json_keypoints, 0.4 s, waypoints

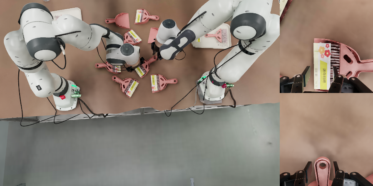R 203 -139 44, -7 11 -99, -86 -51 0, 48. L 122 5 43, 8 -13 -99, 50 -85 16, 51. Camera -315 8 1161, 22 -1 -98, -7 -100 -1
{"right": {"points": [210.9, -152.3, 163.2, 232.2, -121.8, 44.2, 173.4, -156.2, 44.4]}, "left": {"points": [111.7, 21.4, 161.4, 139.4, -25.0, 48.5, 104.2, 35.5, 37.2]}}

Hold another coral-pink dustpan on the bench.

{"right": {"points": [211.7, -150.8, 145.1, 232.4, -119.8, 26.1, 173.4, -154.1, 26.4]}, "left": {"points": [111.8, 19.9, 149.3, 139.6, -26.8, 36.6, 103.8, 33.3, 25.2]}}
